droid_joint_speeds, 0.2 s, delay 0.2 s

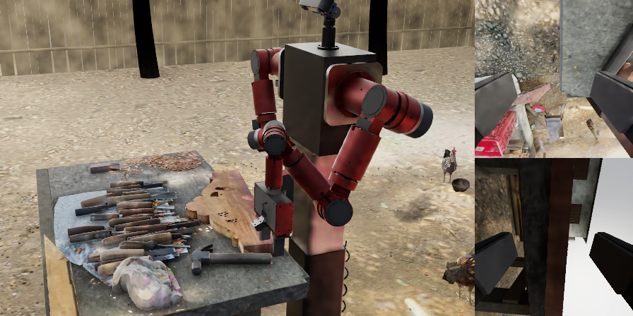R joints -89 113 59 49 30 -128 -93, 145 -181 12, 99 16 -4, 3 5 100, 78. L joints -114 -90 106 -117 -11 139 -23, 378 430 166, 0 -1 -100, -1 -100 1, 78. Camera 910 1612 876, -33 -88 -34, -94 35 0

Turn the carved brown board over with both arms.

[-0.01, 0.00, -0.02, -0.01, 0.01, 0.01, 0.00, 0.00, 0.00, 0.00, 0.00, 0.00, 0.00, 0.00, 0.00, 0.01]
